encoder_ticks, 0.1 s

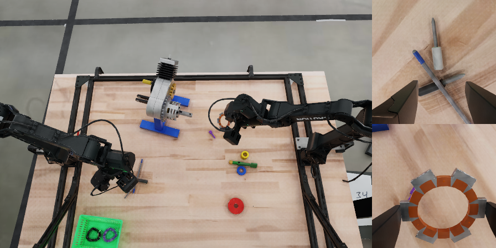R joints -20 82 37 -8 3 3, 128 -146 90, 26 56 -78, 91 -42 0, 70. L joints -13 75 37 -36 10 117, -86 231 71, -22 -23 -95, 64 70 -32, 39. Camera -276 -16 1053, 38 2 -92, 0 -100 -3
1819,2976,2470,1955,2081,2080,70,1902,2905,2464,1644,2161,3379,39

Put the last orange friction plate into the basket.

1863,3007,2350,2379,2094,2065,59,1902,2905,2464,1644,2161,3379,39
